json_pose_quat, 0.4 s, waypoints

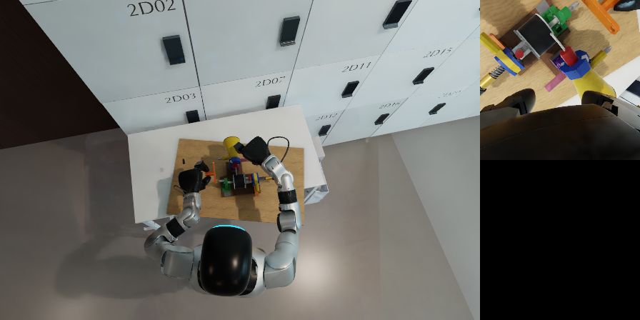R 391 -26 181, 10 27 -96, 43 86 29, 50, tips -29 54 137, -31 113 129, -55 42 57. L 332 119 117, 49 -55 -68, 86 18 48, 14, tips 24 71 127, 29 94 125, 56 43 50. Camera -14 -21 1181, 36 2 -93, 8 -100 1
{"right": {"position": [0.391, -0.026, 0.181], "rotation": [0.016, 0.225, 0.963, 0.145], "gripper": 0.050, "thumb": [-0.029, 0.054, 0.137], "index": [-0.031, 0.113, 0.129], "middle": [-0.055, 0.042, 0.057]}, "left": {"position": [0.332, 0.119, 0.117], "rotation": [0.399, 0.641, 0.655, -0.026], "gripper": 0.014, "thumb": [0.024, 0.071, 0.127], "index": [0.029, 0.094, 0.125], "middle": [0.056, 0.043, 0.050]}}

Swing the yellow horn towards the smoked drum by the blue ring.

{"right": {"position": [0.385, 0.006, 0.178], "rotation": [0.069, 0.120, 0.985, 0.101], "gripper": 0.057, "index": [-0.030, 0.112, 0.129]}, "left": {"rotation": [0.399, 0.640, 0.656, -0.026], "gripper": 0.000}}
